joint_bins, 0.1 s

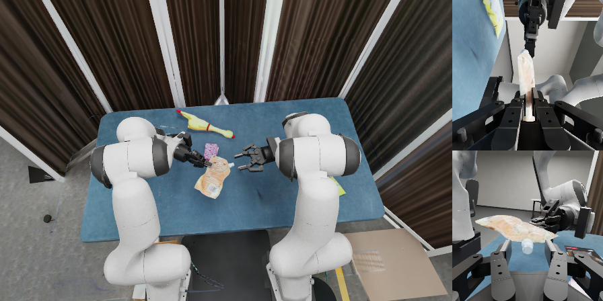R joints 8 28 -18 -130 73 78 150, 414 -71 182, -21 98 -5, 97 21 8, 45. L joints 1 35 5 -116 -59 73 22, 407 63 178, -49 -87 -1, 0 -1 100, 7. Camera -112 22 1262, 48 -3 -88, -6 -100 0

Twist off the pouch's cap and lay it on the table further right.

128 128 128 128 128 128 128 136 128 128 128 128 128 128 128 0
